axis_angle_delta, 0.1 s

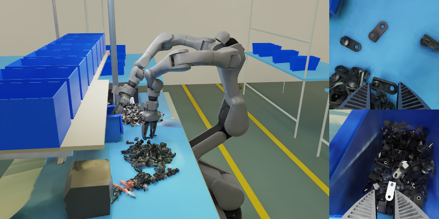R 684 -28 125, 50 26 -82, 34 -94 -8, 30. L 470 111 53, 14 3 -99, -87 -48 -13, 45. Camera 548 1782 841, -10 -93 -34, -99 11 0

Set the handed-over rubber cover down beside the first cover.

right position: -0.2 -0.2 1.7; rotation: 0.28 -0.83 -0.48 0.4; gripper: 3.2
left position: 0.0 -0.3 0.9; rotation: 0.48 -0.09 -0.87 0.5; gripper: 3.4
